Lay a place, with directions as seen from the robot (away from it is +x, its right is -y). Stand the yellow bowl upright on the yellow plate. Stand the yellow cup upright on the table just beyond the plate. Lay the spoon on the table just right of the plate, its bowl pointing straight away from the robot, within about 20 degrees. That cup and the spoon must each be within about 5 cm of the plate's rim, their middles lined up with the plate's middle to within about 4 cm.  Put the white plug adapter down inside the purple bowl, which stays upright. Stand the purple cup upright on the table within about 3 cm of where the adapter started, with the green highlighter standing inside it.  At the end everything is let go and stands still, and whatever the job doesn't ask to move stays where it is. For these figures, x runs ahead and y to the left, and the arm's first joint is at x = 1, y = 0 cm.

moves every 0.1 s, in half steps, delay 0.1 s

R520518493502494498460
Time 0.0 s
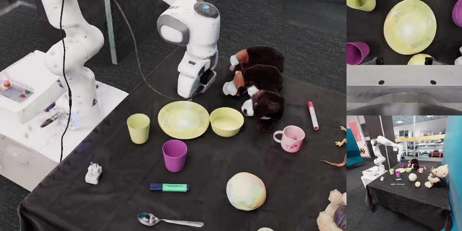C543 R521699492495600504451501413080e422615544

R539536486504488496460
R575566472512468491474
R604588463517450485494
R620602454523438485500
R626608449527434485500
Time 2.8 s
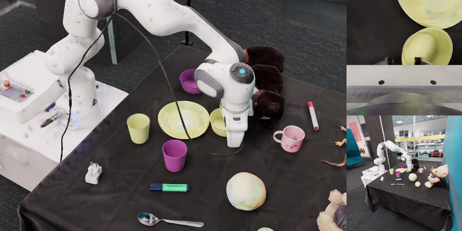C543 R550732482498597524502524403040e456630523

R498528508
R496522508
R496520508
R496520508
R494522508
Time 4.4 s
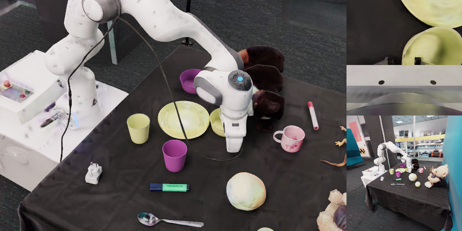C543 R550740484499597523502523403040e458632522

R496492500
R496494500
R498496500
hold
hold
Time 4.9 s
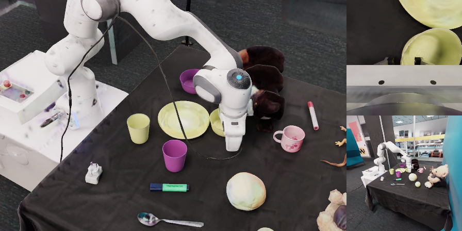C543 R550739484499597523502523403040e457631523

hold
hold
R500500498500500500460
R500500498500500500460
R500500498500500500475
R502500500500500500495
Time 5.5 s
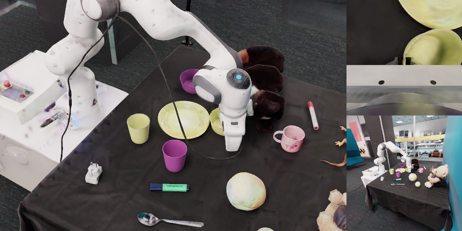C543 R549739484499597523502523403004e457631523

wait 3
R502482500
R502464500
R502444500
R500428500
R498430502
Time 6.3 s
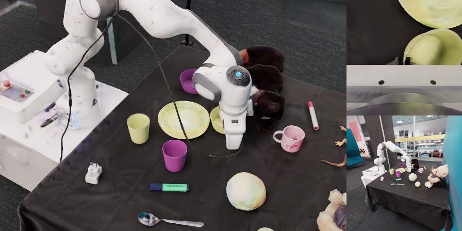C543 R550737484500598522503522403003e456631524

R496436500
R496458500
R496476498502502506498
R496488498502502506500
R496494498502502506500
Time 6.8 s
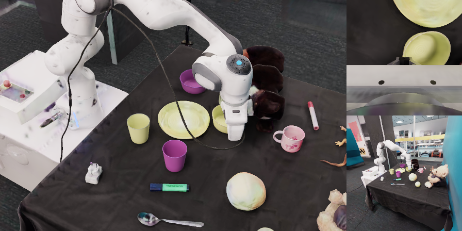C543 R550728485502597522504522403000e453628526

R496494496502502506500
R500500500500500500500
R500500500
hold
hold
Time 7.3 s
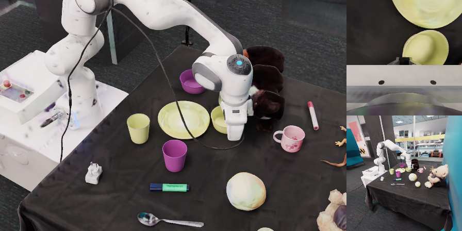C543 R550727485501597523504523403000e453628526

R500500500500500500540
R500500500500500500540
R500500500500500500529
R500500500500500500509
hold
hold
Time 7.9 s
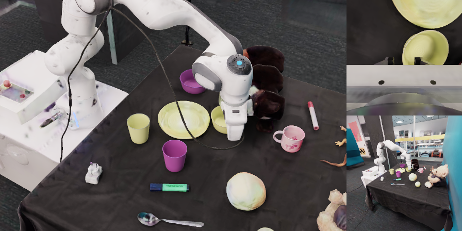C543 R550727485501597523504523403039e453628526

hold
R502518504
R504534508
R504536508
R506544508500502500500
R508544508
R508542508
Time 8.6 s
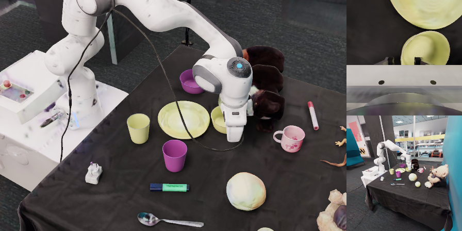C543 R549731486500597523504523403039e454628525

R510538505498504500500
R508530506
R508528506
R508528506
R508528506
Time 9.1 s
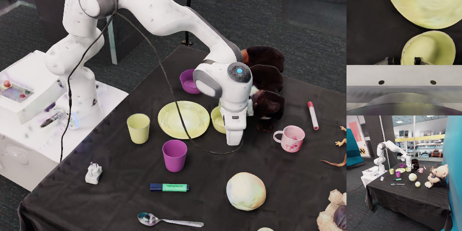C543 R550735487500597524504524403039e456630525

R508528506
R508524504
R508518504
R508514502
R508512502
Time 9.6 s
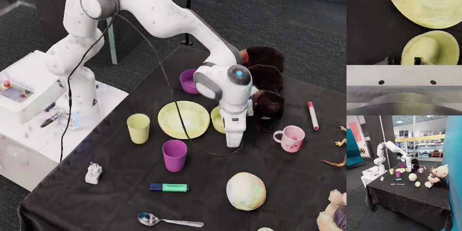C543 R550738488499597524503524403039e457631524

R508510502
R506510502
R504508502
R500504500
hold
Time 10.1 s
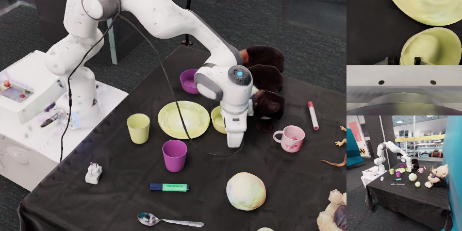C543 R551739488500597523503523403039e457631524

R498498496
hold
hold
hold
hold
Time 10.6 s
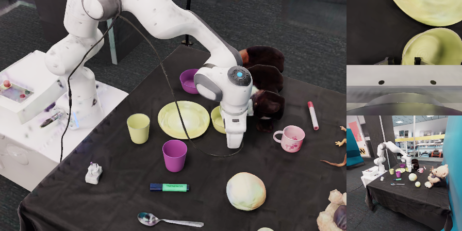C543 R551740488500597522502522403039e458631524

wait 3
R500498500500500502460
R500498500500500502460
R500498500500500502475
R500498500502500502495
hold
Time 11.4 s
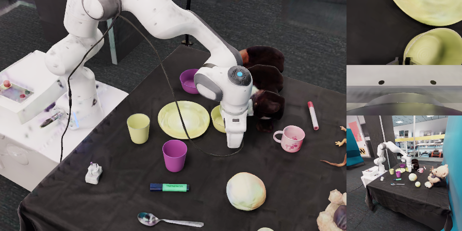C543 R551740488500597522502522403003e458631524

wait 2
R498480500
R500462500
R500442500
R498430500
R496434502
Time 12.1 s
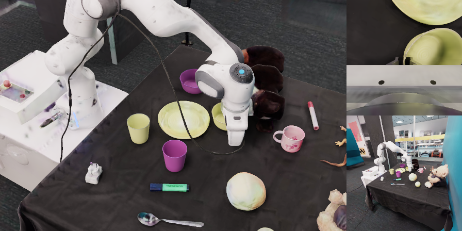C543 R552735488499597523502523403003e457630525

R494442502
R494464500
R494480500
R494492498
R494498498
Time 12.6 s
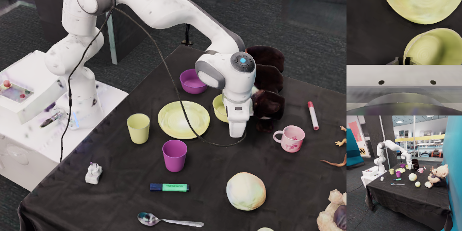C543 R552727488500597524502524403003e454628526

R494498498
R494498498
R496498498
R496498498
R496498498
R496498498
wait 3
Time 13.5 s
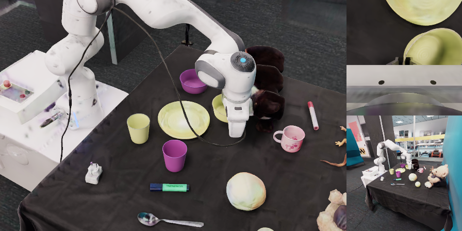C543 R551727488499597523502523403003e453628526

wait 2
R476494505500496500498
R454488506500494500498
R408490509500482498498
R370492513500470498498
R345500516500462496498
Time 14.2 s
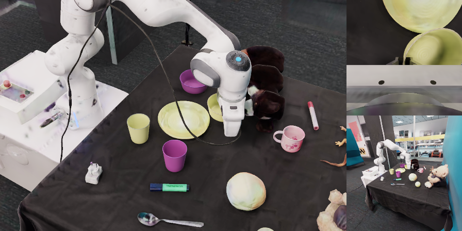C543 R545726488497597523505523403003e449626528

R335508519500460496498
R355522518498466494498
R379534514498472494498
R424548508496482492498
R460560504496488492498
